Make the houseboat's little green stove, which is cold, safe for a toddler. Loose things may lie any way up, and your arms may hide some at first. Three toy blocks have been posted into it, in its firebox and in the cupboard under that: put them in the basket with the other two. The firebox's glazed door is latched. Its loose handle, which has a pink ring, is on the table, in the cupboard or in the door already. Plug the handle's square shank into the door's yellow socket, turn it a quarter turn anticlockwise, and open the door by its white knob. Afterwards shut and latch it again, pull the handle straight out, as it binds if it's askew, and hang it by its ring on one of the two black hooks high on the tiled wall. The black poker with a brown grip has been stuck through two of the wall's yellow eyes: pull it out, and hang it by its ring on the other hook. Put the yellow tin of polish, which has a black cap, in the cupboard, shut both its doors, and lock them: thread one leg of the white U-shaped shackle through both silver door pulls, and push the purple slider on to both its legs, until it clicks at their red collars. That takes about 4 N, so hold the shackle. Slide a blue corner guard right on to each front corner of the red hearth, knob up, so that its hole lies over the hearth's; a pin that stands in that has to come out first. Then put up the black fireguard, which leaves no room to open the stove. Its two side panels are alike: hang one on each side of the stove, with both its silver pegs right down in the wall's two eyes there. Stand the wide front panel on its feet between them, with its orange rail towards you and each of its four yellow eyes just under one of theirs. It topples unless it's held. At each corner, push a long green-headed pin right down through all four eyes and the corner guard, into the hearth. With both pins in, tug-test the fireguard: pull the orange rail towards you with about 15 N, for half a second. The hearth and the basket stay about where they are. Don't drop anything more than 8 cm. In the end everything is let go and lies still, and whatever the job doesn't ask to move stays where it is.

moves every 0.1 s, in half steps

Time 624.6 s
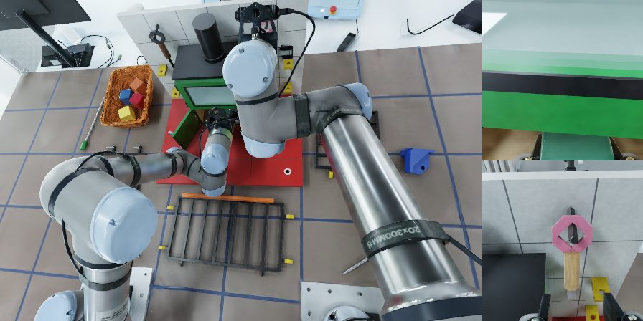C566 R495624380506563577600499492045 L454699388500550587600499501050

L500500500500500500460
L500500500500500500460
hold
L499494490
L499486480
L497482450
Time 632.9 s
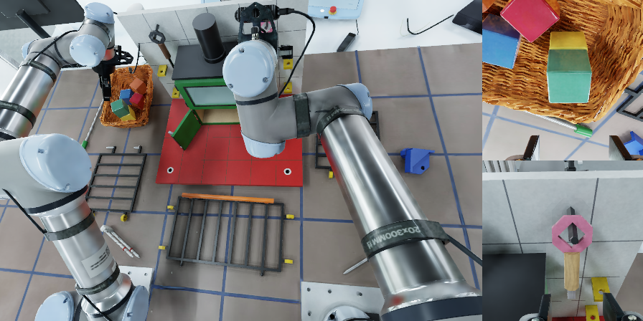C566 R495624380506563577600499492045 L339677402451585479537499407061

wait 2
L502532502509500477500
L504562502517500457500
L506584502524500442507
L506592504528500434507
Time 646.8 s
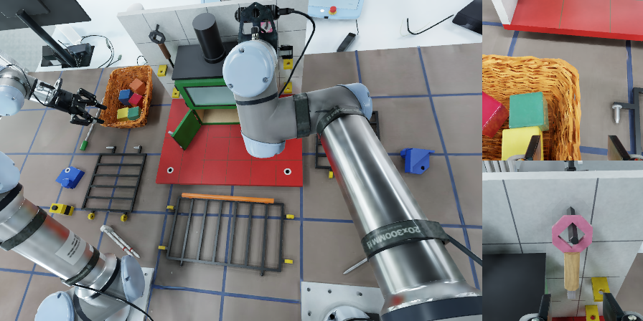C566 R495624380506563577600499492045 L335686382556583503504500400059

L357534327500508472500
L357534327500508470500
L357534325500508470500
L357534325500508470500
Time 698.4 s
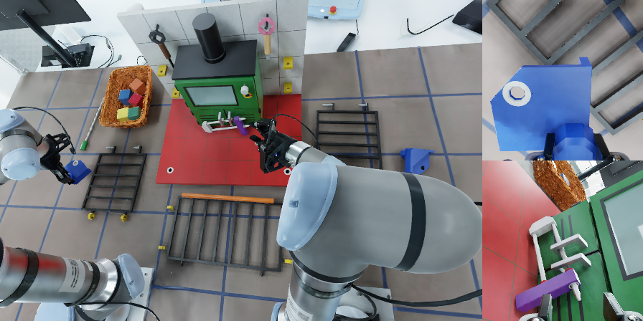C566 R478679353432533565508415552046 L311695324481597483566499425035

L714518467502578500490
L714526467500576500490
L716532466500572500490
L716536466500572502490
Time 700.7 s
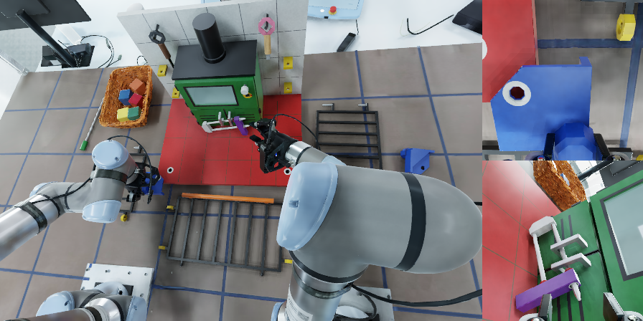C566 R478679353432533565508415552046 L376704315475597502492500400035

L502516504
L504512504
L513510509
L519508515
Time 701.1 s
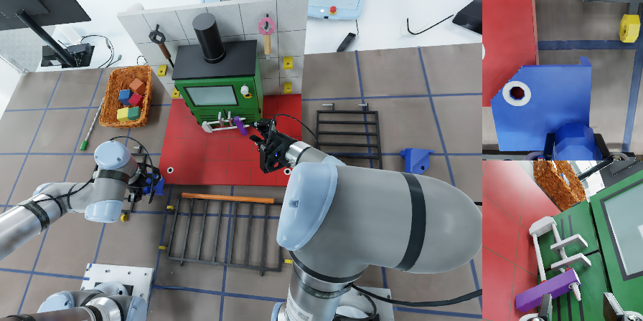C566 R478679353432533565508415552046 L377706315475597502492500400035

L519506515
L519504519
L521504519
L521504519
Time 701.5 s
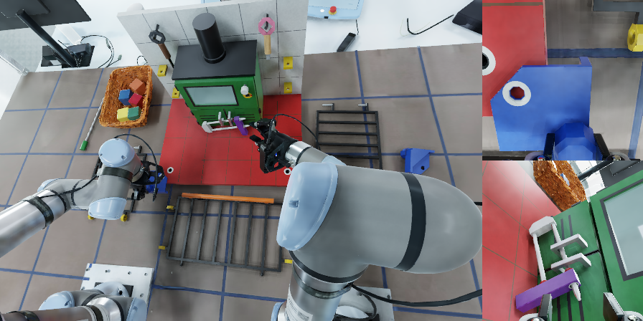C566 R478679353432533565508415552046 L379706317475597502492500400035

L521504519
L521504517
L519502515
L519500513
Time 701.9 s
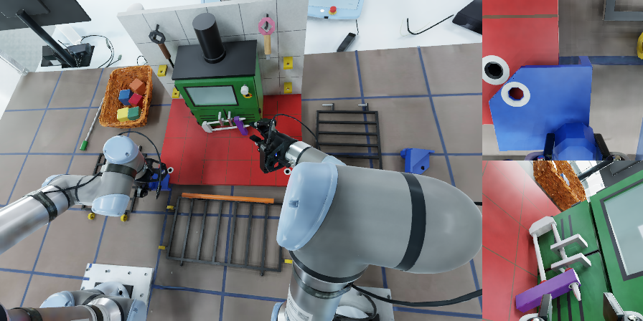C566 R478679353432533565508415552046 L381707319474597502492500400035

L517500511
L517498509
L515498509
L513498509
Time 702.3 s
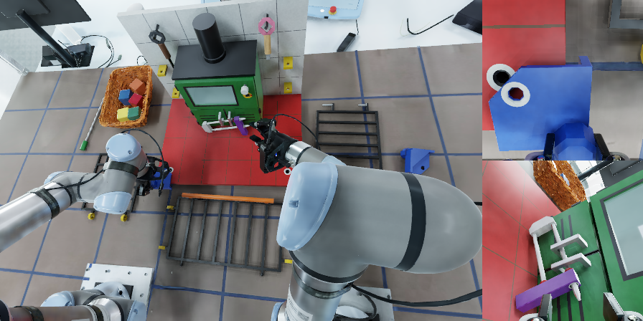C566 R478679353432533565508415552046 L382706321475597502492500400035

L511498509
L511500509
L510502507
L510504507
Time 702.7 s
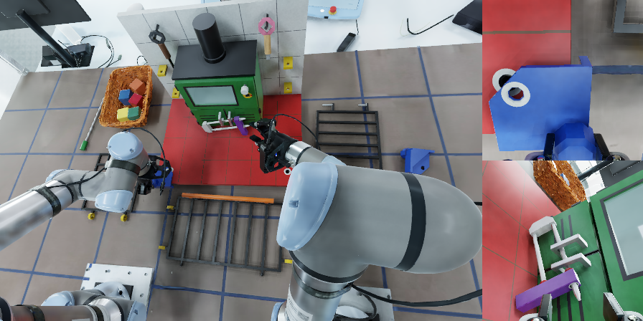C566 R478679353432533565508415552046 L383706321475597502492500400035

L508506507
L508504507
L508504505
L510502503
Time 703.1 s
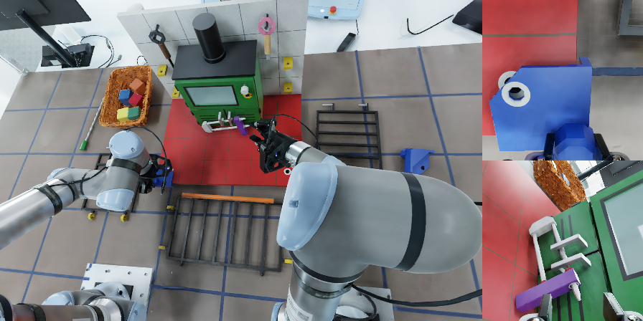C566 R478679353432533565508415552046 L384706322474597502492500400035

L510500503
L510498503
L510498503
L510498505
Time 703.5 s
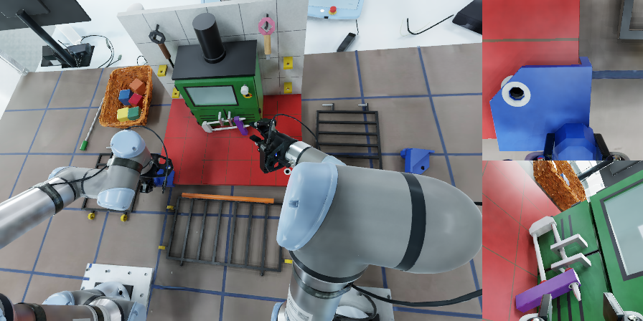C566 R478679353432533565508415552046 L385706323475597502492500400035

L508498505
L506498504
L504500504
L504502502
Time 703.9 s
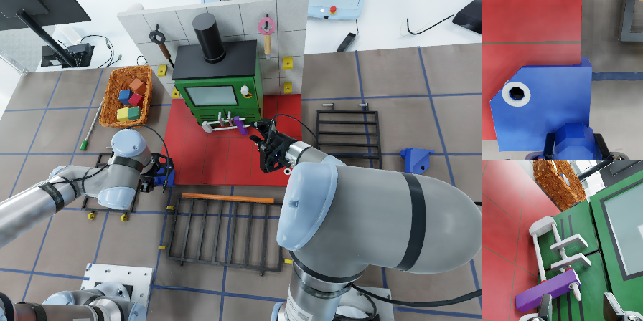C566 R478679353432533565508415552046 L385706323475597502492500400035

L504502502
L500500500
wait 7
L500500500500500500528
L500500500500500500528
L500500500500500500528
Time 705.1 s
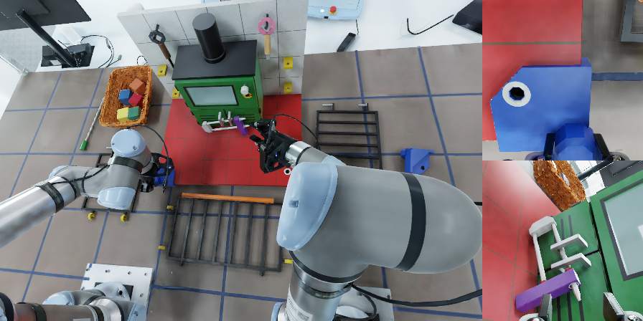C566 R478679353432533565508415552046 L386706323475597502492500400039

L500500500500500500528
L508474500500500500519
L514448499
L524408499
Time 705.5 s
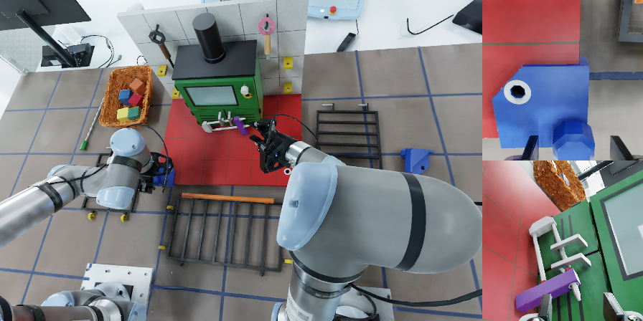C566 R478679353432533565508415552046 L386704323475597502492500400062

L534376498
L528394498
L522422499
L512454499
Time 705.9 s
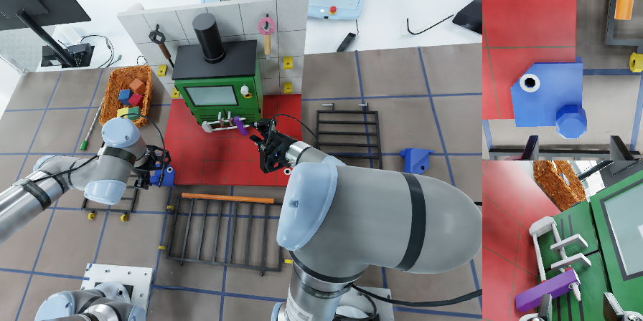C566 R478679353432533565508415552046 L389692323475597502492500400062

L508476500
L504488500
L502494500
hold
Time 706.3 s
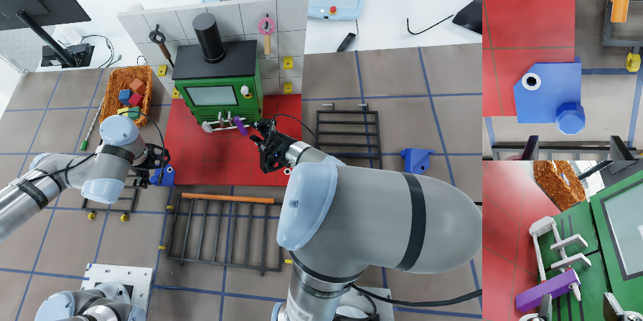C566 R478679353432533565508415552046 L390690323475597502492500400062

hold
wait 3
R534504492490512505500
R567508482479522509500
R616512471465538516500
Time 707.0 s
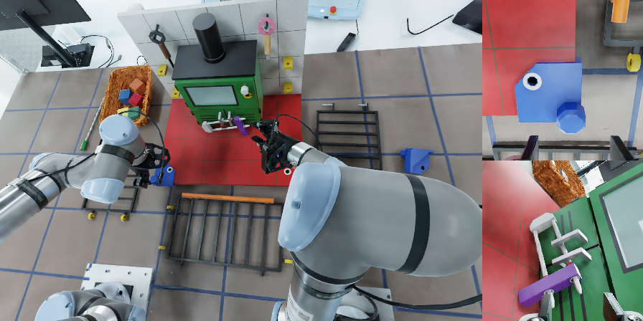C566 R481680352434535566511417554046 L390689323475597502492500400062

R656514460453550521500
R681518453445560525500
R697520448440564528500
R703520443438568528494
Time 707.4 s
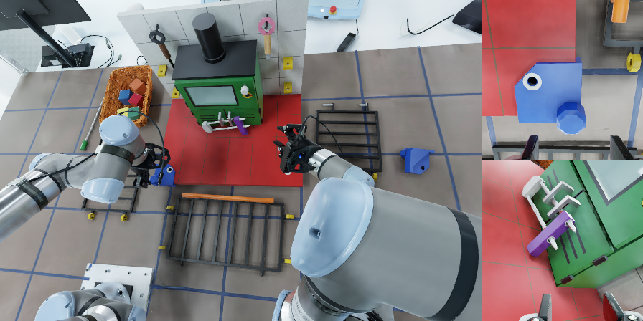C566 R501681347446544572533432566046 L390689323475597502492500400062

R707522441438568530494
R707522439436568530492
R707522439436568530490
R707522439436568530500
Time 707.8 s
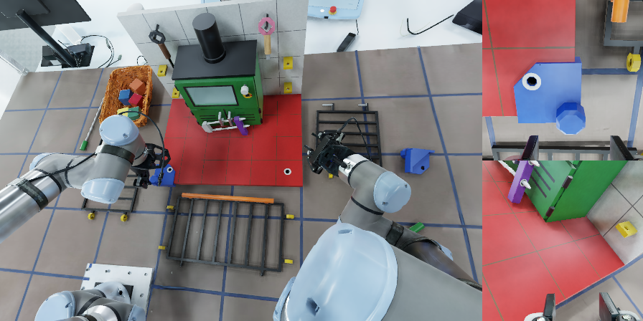C566 R527684341460557572559456568039 L390690323475597502492500400062

R706522437436568530500
R706522437438568528500
R706520437438568528500
R706520437438568528500
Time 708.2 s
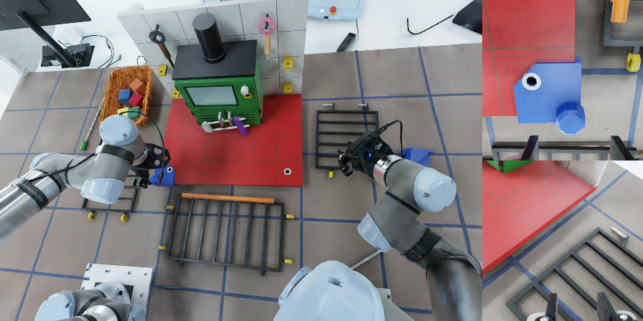C566 R552687334472572564581482556036 L390690323475597502492500400062

R706518437436570528500
R706518437436570530500
R706518437436570530500
R706518437436568530500
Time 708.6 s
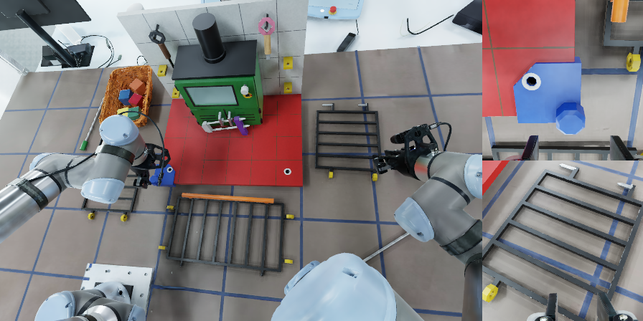C566 R577689327479584550595505532036 L390690323475597502492500400062

R706518437436568530500
R691516440441562526500
R673516445445558523500
R624512460461542516500
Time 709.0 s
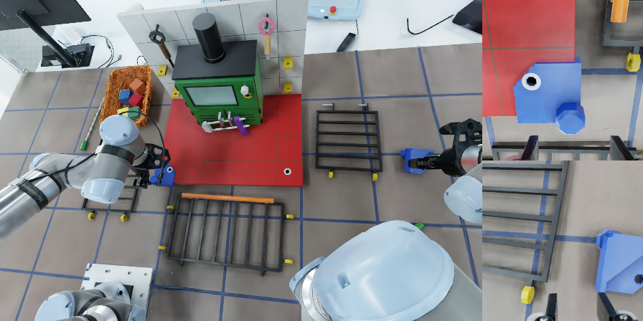C566 R600692320480592533598520503036 L390690323475597502492500400062

R580508473475526512500
R545504485486514507500
R524502493494508502500
R512502497
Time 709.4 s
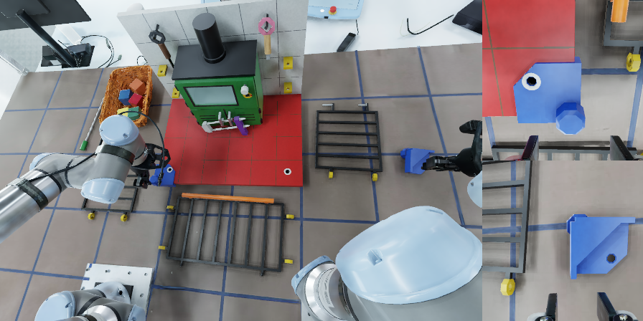C566 R607692317479594527597524493036 L390690323475597502492500400062

R506500498
hold
hold
hold
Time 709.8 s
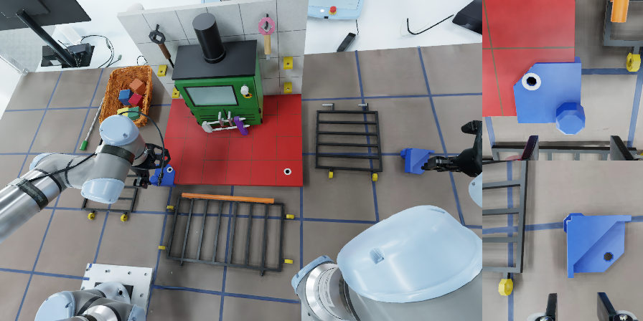C566 R608692317480594527597523492036 L390690323475597502492500400062

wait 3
R492526506
R487552515498500502500
R479584523
R474610530498500504500
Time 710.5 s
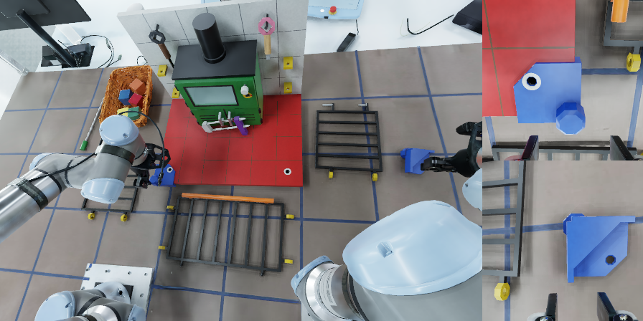C566 R607697319480594527597523492036 L390690323475597502492500400062

R474608530
R476602526
R477586523
R481576519
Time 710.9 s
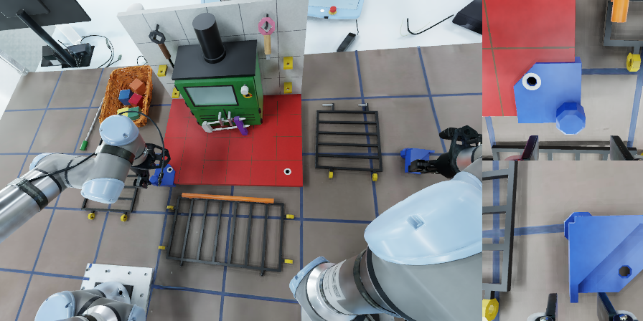C566 R604709322479594527597524492036 L390690323475597502492500400062

R485556515
R489540511
R492524506
R494514504
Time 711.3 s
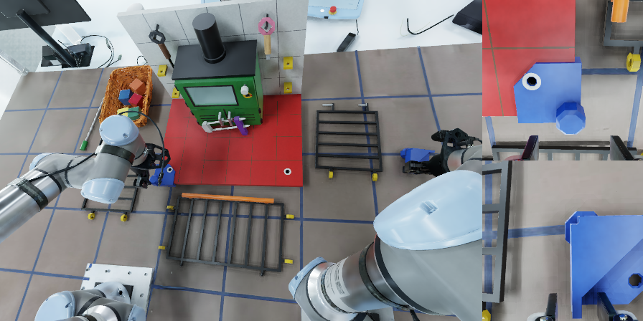C566 R603715323479594527597524492036 L390690323475597502492500400062

R496508502498500502464
R496506500498500502464
R498504500498500502464
R498504500
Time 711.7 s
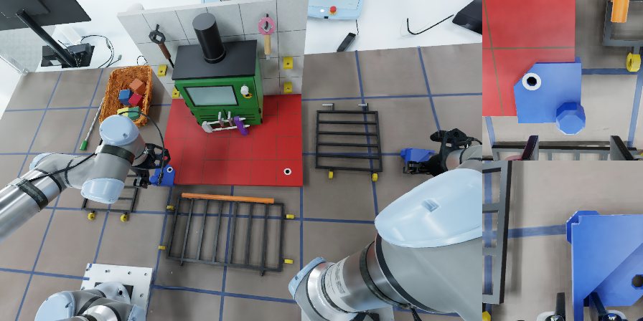C566 R603715323478594526596525491016 L390690323475597502492500400062

R500502500500500500477
R500502500500500500492
R500502500500500500492
R500500500500500500492
R500472500 L530490496514518503500
R500444500 L560480492526536506500
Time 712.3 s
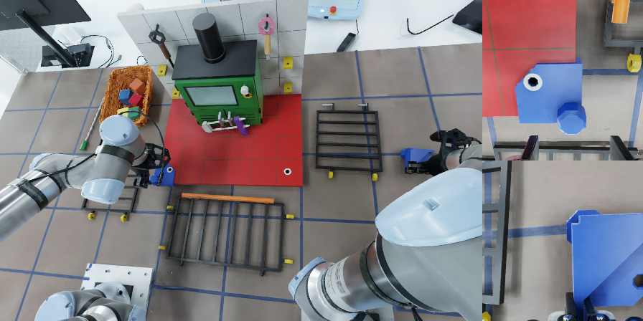C566 R603715323477594526596525491008 L391689323475597504490502400062

R498416500500496502492 L591470486543558509500
R496396500502492504492 L615462483553572513500
R476388498503476514492 L631456480561582512500
R458386495503460524492 L639452477565586514500
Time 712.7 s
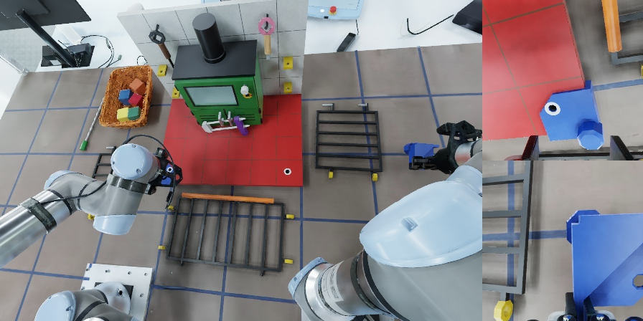C566 R601704323474593525596528495008 L404685322475592531463520409062

R431390490504446534492 L643448475565590514500
R411394488504436540492 L645448473567590514500
R391400485507432542492 L646446471567590514500
R375406484507430544492 L646448471567590514500
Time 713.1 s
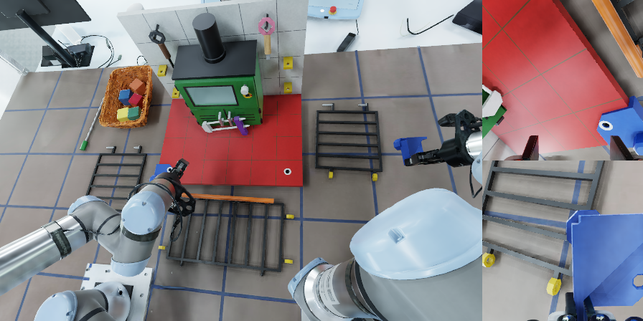C566 R592692322454587517589543519008 L421679319489578562432540438062

R359412483507430544492 L646448469567590516500
R346418480507430544492 L646448469567590516500
R334426478507428544492 L646448467567590516500
R328430477505428546492 L646448467569590516500
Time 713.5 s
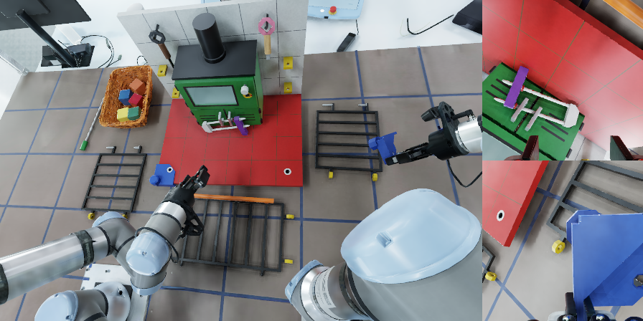C566 R573683320436577502570556544008 L440672317513557581414547481062

R322434477505428546492 L648448467569590514500
R318436475505428546492 L648450465569590514500
R316438475505428546492 L648450465569590514500
R314440474505428546492 L646450465569590516500
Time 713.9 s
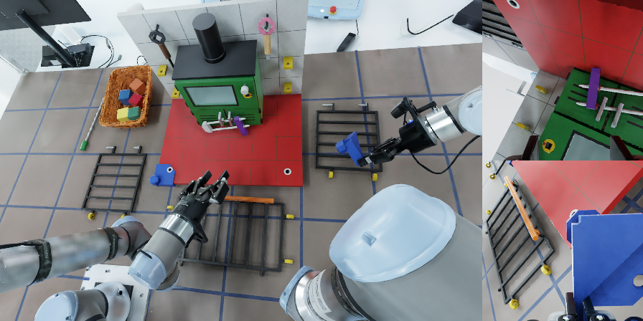C566 R551675317425564482541566562008 L458666313542535584413541527062

R318440473505428544492 L646450465569590516500
R320438475505428544492 L646448465569590516500
R336440476505434542492 L640452465567588514500
R350440477504438540492 L634454468565584512500
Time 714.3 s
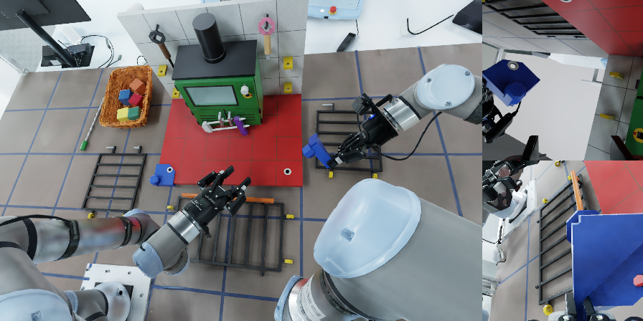C566 R530668314423550460509570571008 L476659309570516569429522567062

R393456483504454530492 L599468474549562509500
R429470488503470520492 L565480482532542506500
R462482494503482512492 L535490490518522503500
R482492497502492506492 L516498495508510501500
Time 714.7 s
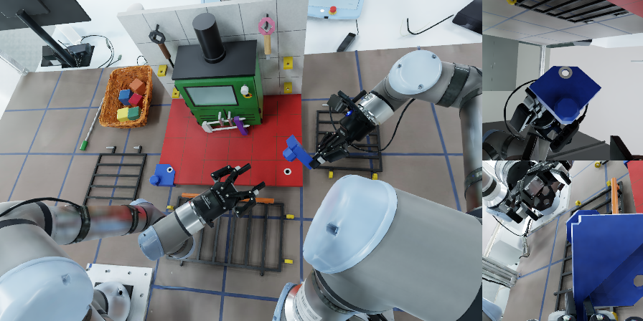C566 R520664313426543449491569572008 L485656306583508555445508583062

R492496499 L508500498504504502500
R496498500
hold
hold
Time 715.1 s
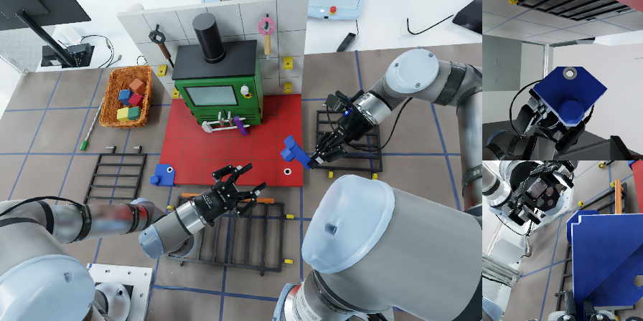C566 R519663312426543448489568572008 L486656306584507554446507584062

hold
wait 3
L527504520500500500500
L555506539502502498500
L575508553
